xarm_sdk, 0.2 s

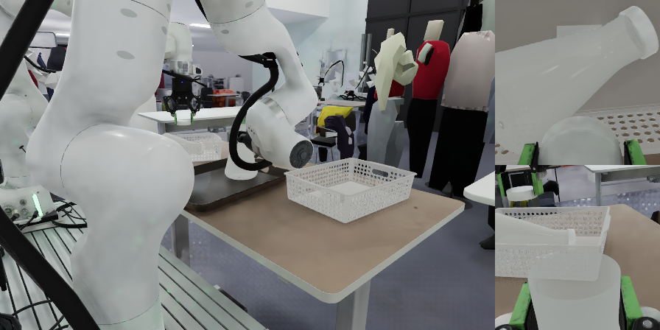R 533 -33 148, 26 97 0, 97 -26 0, 47. L 516 284 153, 0 0 -100, 87 -49 0, 52. Camera -128 -839 331, 63 73 -27, 76 -65 0
right.set_servo_cartesian([532.8, -33.1, 147.7, 62.5, -89.8, -167.5])
right.set_gripper_position(492)
left.set_servo_cartesian([516.1, 283.8, 152.9, 179.9, 0.1, 60.5])
left.set_gripper_position(545)

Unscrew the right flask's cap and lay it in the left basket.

right.set_gripper_position(78)
left.set_servo_cartesian([516.3, 306.0, 144.2, 179.9, 0.1, 60.3])
left.set_gripper_position(126)
